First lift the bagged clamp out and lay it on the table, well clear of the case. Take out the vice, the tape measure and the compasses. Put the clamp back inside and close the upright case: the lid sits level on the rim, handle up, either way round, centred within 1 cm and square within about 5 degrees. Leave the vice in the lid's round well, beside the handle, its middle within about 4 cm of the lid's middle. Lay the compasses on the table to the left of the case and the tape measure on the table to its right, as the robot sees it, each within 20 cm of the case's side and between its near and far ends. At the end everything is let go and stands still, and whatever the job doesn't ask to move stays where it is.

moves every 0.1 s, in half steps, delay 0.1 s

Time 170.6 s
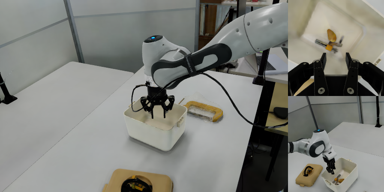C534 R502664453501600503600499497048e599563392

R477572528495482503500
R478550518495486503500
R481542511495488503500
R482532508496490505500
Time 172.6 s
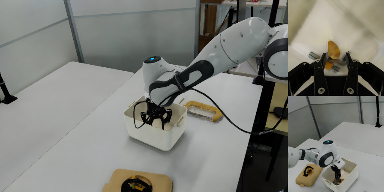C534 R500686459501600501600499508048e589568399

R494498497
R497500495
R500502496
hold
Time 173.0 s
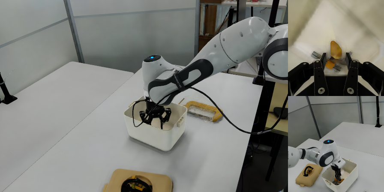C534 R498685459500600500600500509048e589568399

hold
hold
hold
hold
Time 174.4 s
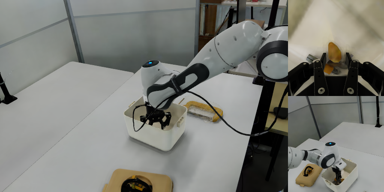C534 R499691459503600498600498509048e586571401

R497520502503502505500
R498514501
R500510500
R500506500
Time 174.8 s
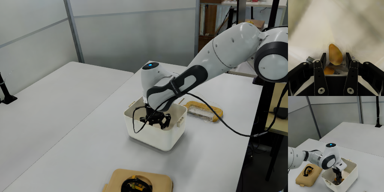C534 R499694459502600498600498509048e585571402

R500504500
R500504500
R500504500
R502504499
R503502498
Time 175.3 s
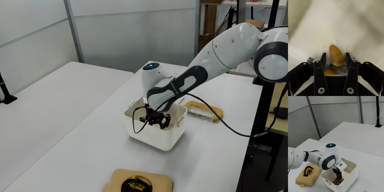C534 R498694459501600499600499509048e585571402

R505500497
R503496498
R503494498
R503494498
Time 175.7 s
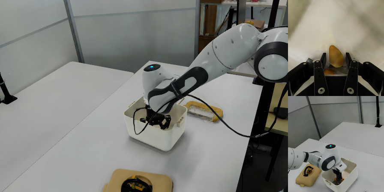C534 R498695459500600500600500509048e585571402

R503494498
R503496498
R502498499
hold
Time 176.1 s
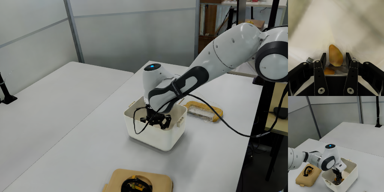C534 R498694459500600500600500508048e586571401

hold
R500500500500498500460
R500500500500498500460
R500500500500498500460
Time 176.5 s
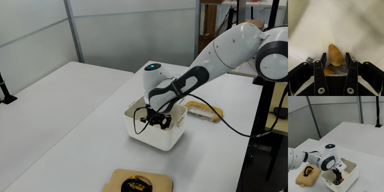C534 R499694459500600500600500508040e586571401

R500500500500498500469
R500500500500498500469
R500500500500498500469
hold
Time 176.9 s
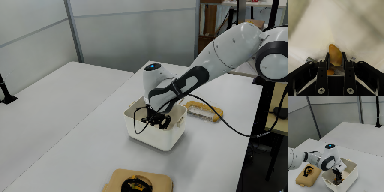C534 R499694459500600500600500508031e586571401

hold
R503456505500500500490
R505414509
R510374517499510498490
R515352526499516498490
R520346537499524498490
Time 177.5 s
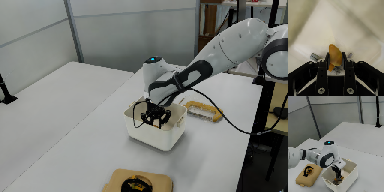C534 R499684460499600500600501507031e590568399

R523352542499528498490
R529368557498530497490
R533382569498530497490
R536412581498528497490
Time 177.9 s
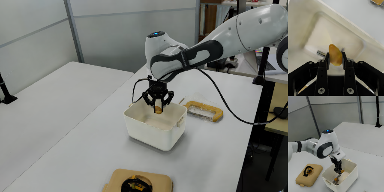C534 R503662466498600501600502496031e597564396

R536438585498526497490
R532456583497524495490
R531480584495524496490
R527498589495524496490
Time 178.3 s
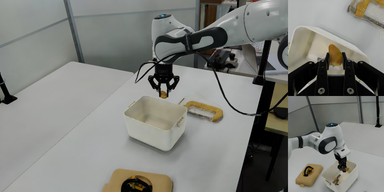C534 R510651478499600501599502485031e599564398

R523512591495522496490
R516538586497522495490
R507560579497522495490
R499572570498522497490
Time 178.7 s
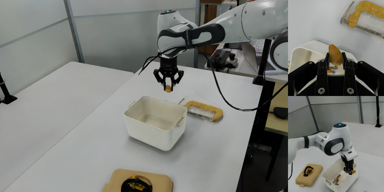C534 R516652489499600501597501476031e598566402

R487586561499522498490
R482594552500522500490
R479596547500522500490
R479598540502520499490
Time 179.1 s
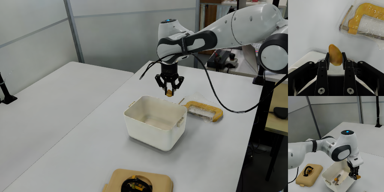C534 R517664495500600499595500468031e593569407

R482600536502520499490
R484600532502518499490
R487594529500514500490
R489584525500510500490
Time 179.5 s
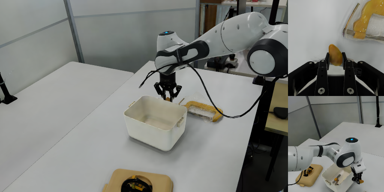C534 R515677499500600500592500462031e589574411

R492572521502508499490
R492560518502506499490
R493548516502506499490
R492540514
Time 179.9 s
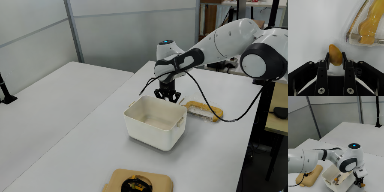C534 R515687500500600499592500460031e586577414

R494534513
R494532513
R494532510
R494532510
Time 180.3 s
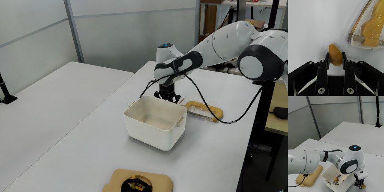C534 R515691501500600500592500460031e584578415

R494532510
R494526510
R494520510
R494516510
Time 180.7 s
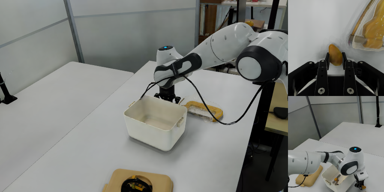C534 R515693501500600500591500460031e584579416

R494512510
R496512509
R496508509
R495504507
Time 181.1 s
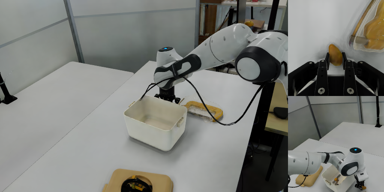C534 R515695501500600500591500458031e583580416

R496500505
R496500505
hold
hold
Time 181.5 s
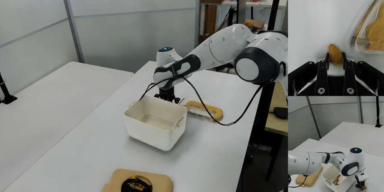C534 R514695502500600500591500458031e583580416

hold
R500500496
R501500495
R502500496
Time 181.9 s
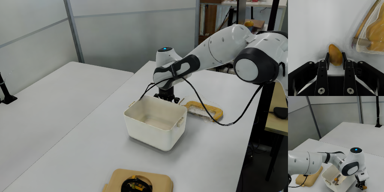C534 R514695502500600501591500458031e582581416

R502500496
R502500496
R502500496
R502500496497500499514
R502500496497500499513
R502498496497500499513
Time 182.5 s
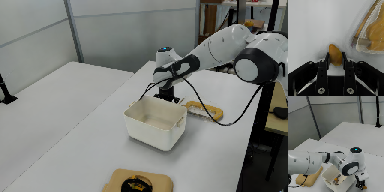C534 R514695502500600500591500458033e582581416

R502496499500500500509
R499480503
R499464503
R499424498
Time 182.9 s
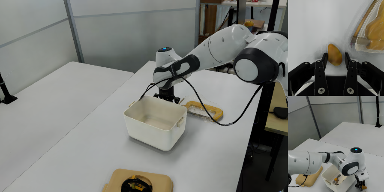C534 R514695502501600499591499458044e582580416

R498388492
R496360481
R495348473502498503500
R495348464506492510460
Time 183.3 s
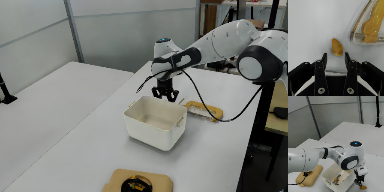C534 R512682501500600499591500458044e585578414

R497356460508486518460
R494368446510482524460
R491378429510478529473
R482416411510478529489
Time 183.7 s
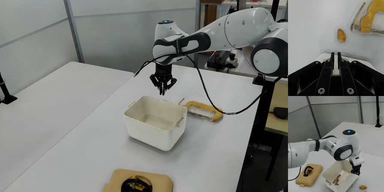C534 R508661497491600502592509462007e591571407

R475448401510478529500
R478478406510480524500
R477508409510482524500
R475526415510482524500
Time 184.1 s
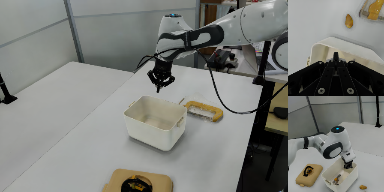C534 R502652486479598503593521470000e599565399

R479534420511484523500
R480542422511482523500
R481546421512482525500
R484542426511482523500
